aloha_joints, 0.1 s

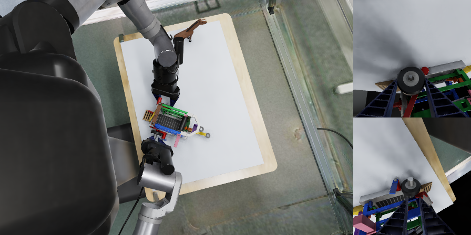R joints -11 -28 56 -112 -31 64 94, 143 35 82, -6 44 -90, -80 52 31, 23. L joints -45 57 -90 -81 120 30 35, 218 173 34, -11 -49 -87, 82 -54 20, 52. Camera 211 -50 995, 4 16 -99, 97 -24 0
[-0.778, 1.001, -1.575, -1.414, 2.088, 0.521, 0.616, 0.50, -0.189, -0.487, 0.969, -1.948, -0.541, 1.113, 1.645, 0.22]

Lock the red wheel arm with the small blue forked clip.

[-0.778, 1.001, -1.575, -1.414, 2.088, 0.521, 0.616, 0.16, -0.189, -0.487, 0.969, -1.948, -0.541, 1.113, 1.645, 0.21]
